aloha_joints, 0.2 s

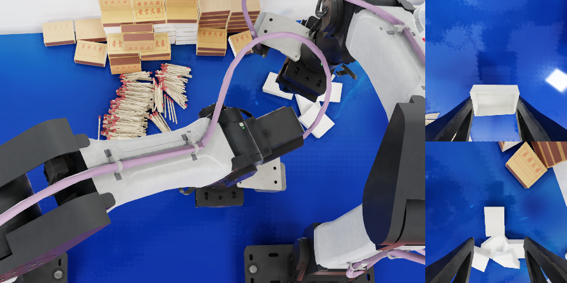R joints -2 96 60 -49 -8 -66, 304 -215 78, 10 15 -98, 90 -43 3, 56. L joints -66 110 70 -47 0 23, 138 -90 40, 1 -5 -100, -100 -1 -1, 47. Camera -2 0 852, 24 -10 -97, -3 -99 10
[-1.159, 1.924, 1.217, -0.814, 0.008, 0.405, 0.53, -0.036, 1.668, 1.047, -0.852, -0.147, -1.159, 0.62]

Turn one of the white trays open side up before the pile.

[-1.167, 1.930, 1.199, -0.851, -0.001, 0.398, 0.47, -0.037, 1.693, 1.051, -0.873, -0.132, -1.168, 0.61]
